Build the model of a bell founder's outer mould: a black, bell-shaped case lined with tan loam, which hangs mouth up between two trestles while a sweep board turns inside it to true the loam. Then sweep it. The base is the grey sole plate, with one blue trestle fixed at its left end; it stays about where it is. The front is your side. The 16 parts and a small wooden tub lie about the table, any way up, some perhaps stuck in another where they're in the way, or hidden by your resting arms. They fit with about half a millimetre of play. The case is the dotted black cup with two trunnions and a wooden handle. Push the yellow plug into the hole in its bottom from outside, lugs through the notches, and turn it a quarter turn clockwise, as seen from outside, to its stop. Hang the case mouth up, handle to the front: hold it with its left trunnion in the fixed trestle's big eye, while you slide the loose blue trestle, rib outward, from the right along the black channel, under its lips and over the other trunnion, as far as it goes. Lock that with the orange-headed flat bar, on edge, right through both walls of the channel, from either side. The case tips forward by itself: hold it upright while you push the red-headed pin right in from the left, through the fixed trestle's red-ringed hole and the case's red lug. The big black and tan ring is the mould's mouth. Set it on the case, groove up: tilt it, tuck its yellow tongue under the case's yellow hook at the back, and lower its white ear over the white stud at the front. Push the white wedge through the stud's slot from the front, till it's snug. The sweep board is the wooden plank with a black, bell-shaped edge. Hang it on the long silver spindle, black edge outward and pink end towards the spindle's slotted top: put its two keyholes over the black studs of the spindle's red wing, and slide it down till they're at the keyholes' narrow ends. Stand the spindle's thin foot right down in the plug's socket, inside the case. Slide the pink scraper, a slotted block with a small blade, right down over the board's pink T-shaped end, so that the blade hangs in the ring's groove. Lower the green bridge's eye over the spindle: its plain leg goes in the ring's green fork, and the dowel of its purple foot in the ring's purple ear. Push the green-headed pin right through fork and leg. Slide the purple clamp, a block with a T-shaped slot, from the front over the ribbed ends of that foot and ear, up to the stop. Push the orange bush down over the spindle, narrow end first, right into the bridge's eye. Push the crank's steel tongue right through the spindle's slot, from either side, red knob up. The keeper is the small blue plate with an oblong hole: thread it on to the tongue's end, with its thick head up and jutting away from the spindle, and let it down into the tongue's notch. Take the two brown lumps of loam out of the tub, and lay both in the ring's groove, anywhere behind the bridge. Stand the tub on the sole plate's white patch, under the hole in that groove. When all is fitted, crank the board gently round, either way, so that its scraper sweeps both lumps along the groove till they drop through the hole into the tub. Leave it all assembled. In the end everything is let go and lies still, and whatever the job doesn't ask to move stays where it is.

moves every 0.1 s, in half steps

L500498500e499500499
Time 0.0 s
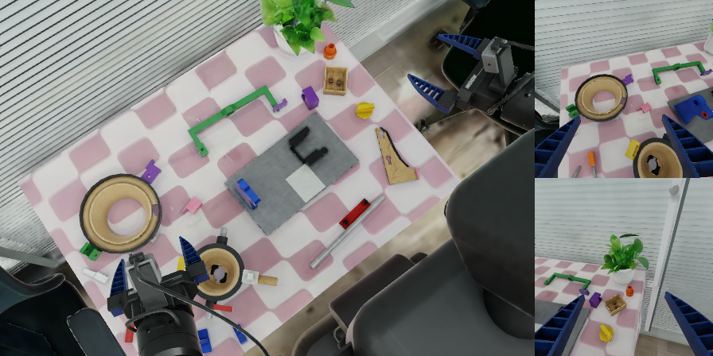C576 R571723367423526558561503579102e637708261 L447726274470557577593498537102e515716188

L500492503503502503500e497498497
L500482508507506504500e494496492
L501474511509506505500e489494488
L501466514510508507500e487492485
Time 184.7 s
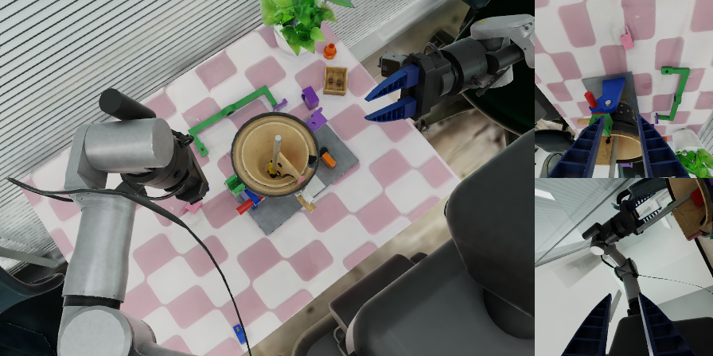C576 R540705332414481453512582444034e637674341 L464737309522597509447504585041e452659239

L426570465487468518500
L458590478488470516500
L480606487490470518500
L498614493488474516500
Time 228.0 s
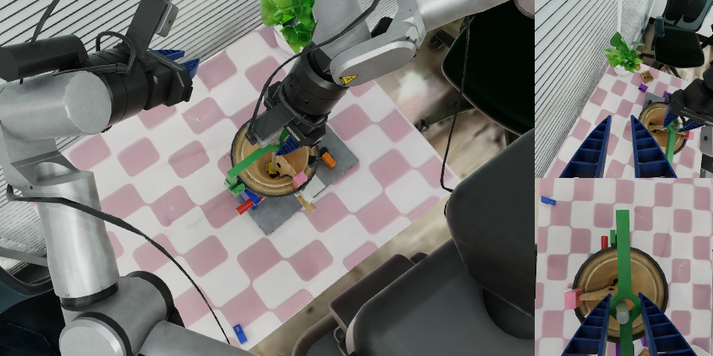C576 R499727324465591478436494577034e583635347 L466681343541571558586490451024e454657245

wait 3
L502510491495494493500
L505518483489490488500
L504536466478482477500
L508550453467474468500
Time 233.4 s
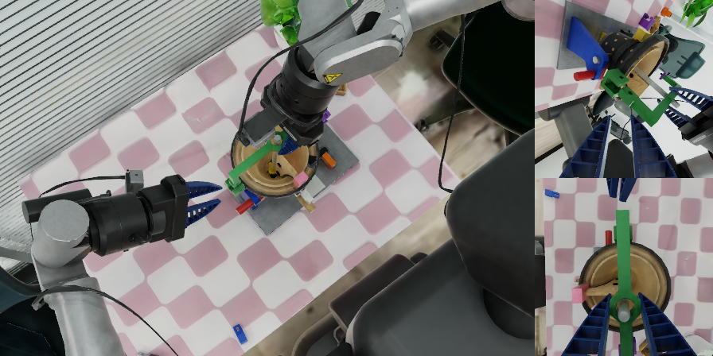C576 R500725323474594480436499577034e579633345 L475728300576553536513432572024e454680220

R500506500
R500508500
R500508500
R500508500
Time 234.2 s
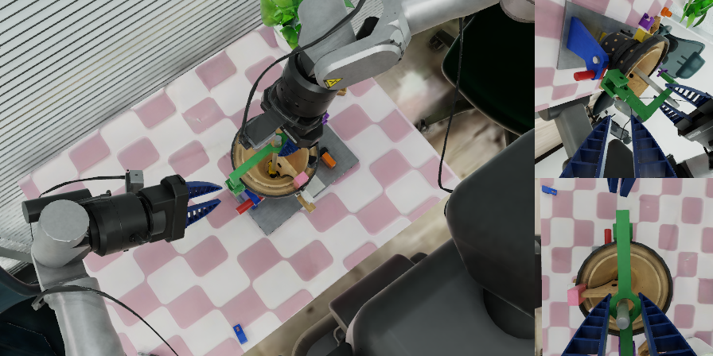C576 R500728323474594480436498577034e578634345 L475728300576553536513432572024e454680220

R500512500
R500510500
R500508500
R500508500
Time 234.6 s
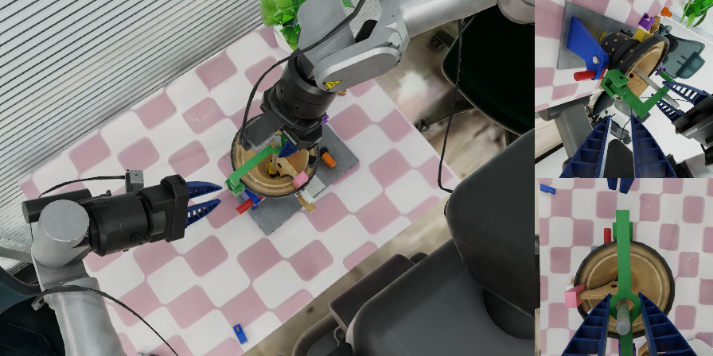C576 R500729323474594480436498577034e578635345 L475728300576553536513432572024e454680220

R500508500
R500510500
R500510500
R500510500
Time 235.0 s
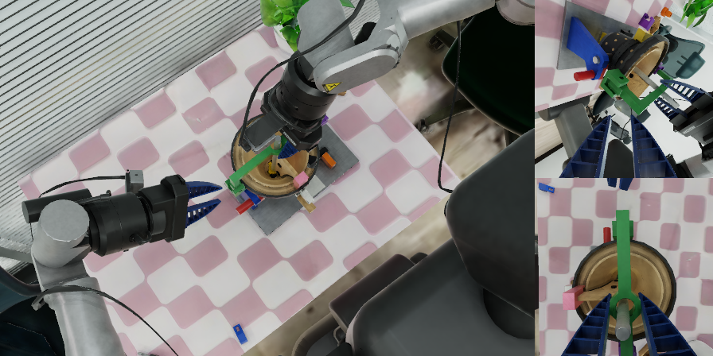C576 R500731323474594480436498577034e578636345 L475728300576553536513432572024e454680220

R500508500
R500506500
hold
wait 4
R501502501500500500514
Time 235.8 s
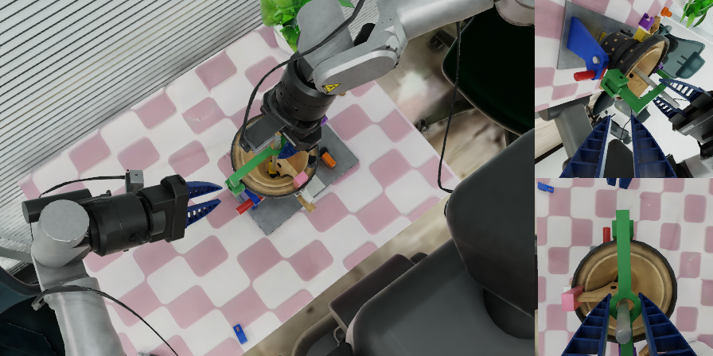C576 R500731323474594480436498577034e577636345 L475728300576553536513432572024e454680220

R501502501500500500509
R500502500500500500507
hold
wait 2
R503490503
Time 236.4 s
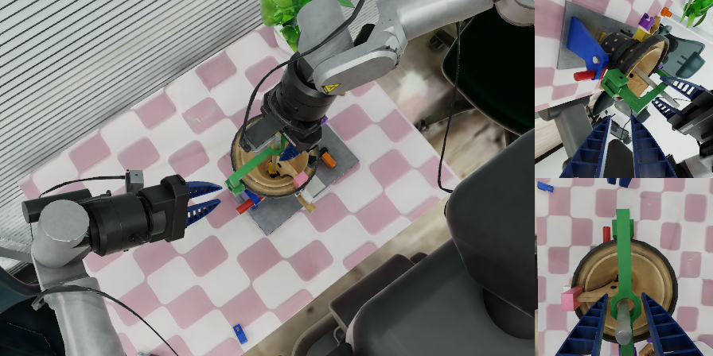C576 R501731323474594480436498577043e578636345 L475728300576553536513432572024e454680220

R506480505
R510460509
R515446511
R507462507
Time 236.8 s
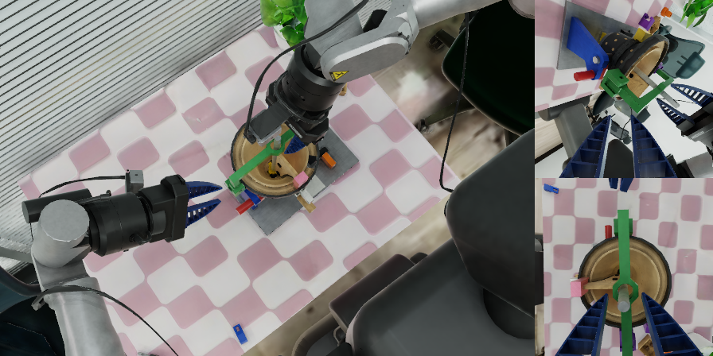C576 R503725325474594480436498577043e581633346 L475728300576553536513432572024e454680220

R501486501
hold
hold
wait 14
L482500505497492497508
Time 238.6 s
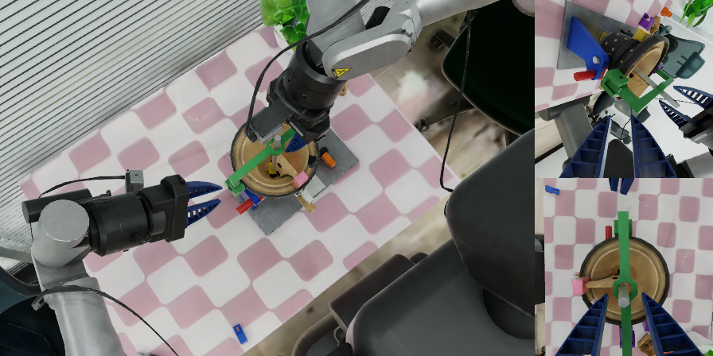C576 R503724325474594480436498577043e581632346 L475728300576553537512433573025e453680220

L465500509493482496508
L441504509484466494505
L420508505478454491500
L430522467474446490500
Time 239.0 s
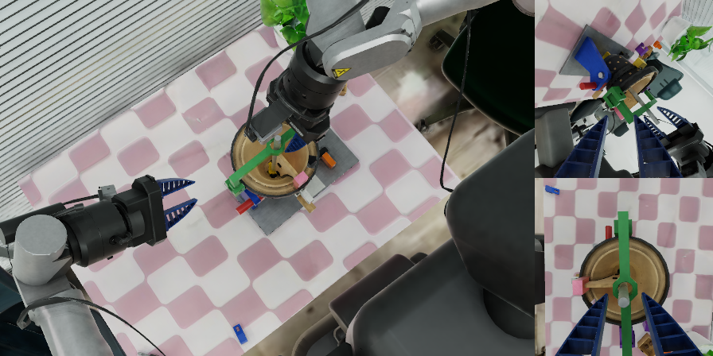C576 R503724325474594480436498577043e581632346 L462729301567555550487442581031e453677215

L450534436474444490500
L468546407471446490500
L475548399471446490500
L478550394473448489500e531456388
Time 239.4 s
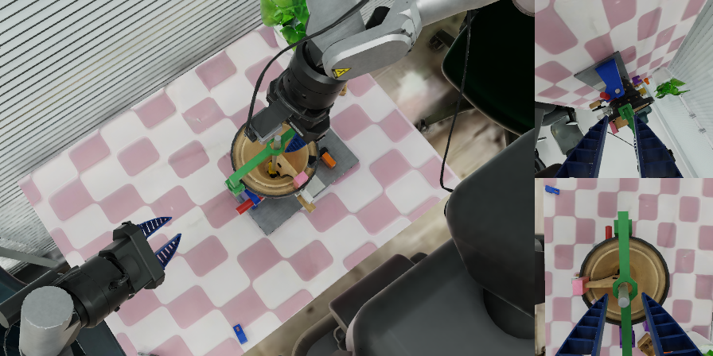C576 R503724325474594480436498577043e581632346 L454737284548562563450460577031e456670192

L479550395473446489500e535452405
L479550395473444489500
L480548393471446487500
L479550392470446489500
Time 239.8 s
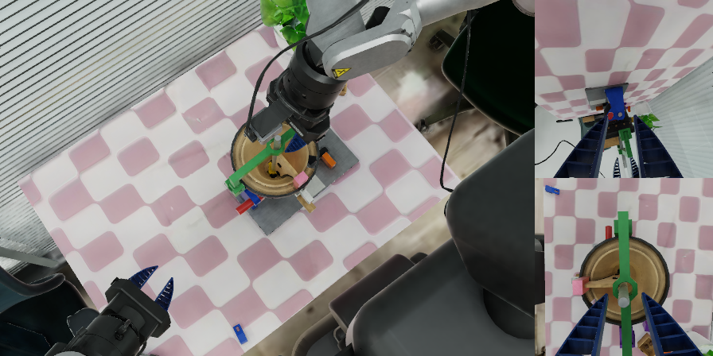C576 R503724325474594480436498577043e581632346 L448746263526571565419479555031e462658177

L478550394470446489500
L480550393471446487500
L480548393473446489500
L481548396473446489500
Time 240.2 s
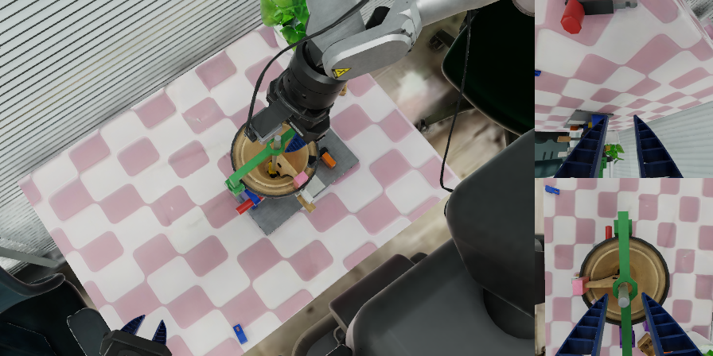C576 R503724325474594480436498577043e581632346 L442756242507582557402494521031e465647173

L481548396471446487500
L479546398473446489500
L481546399473446489500e497486506
L491544403473446489500
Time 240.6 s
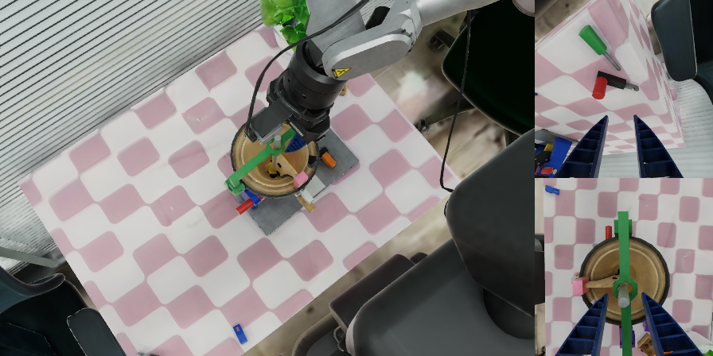C576 R503724325474594480436498577043e581632346 L437765222494592539402502479031e464642175

L495540407471446490500
L536526430473448489500
L567514450475452488500
L575508468482466490500
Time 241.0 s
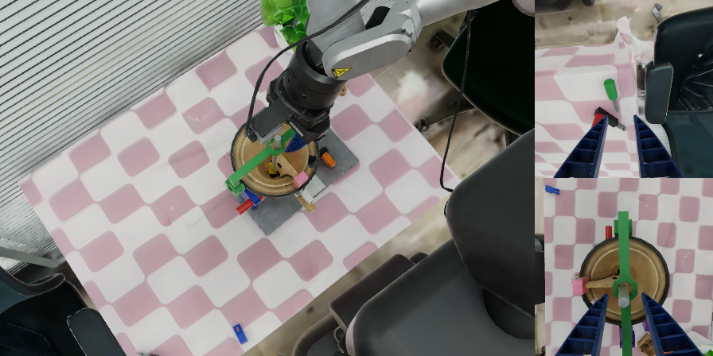C576 R503724325474594480436498577043e581632346 L444770208490598518417502444031e460638183

L554500479488478495500
L527498497494490497500
L513500501e494496516
hold
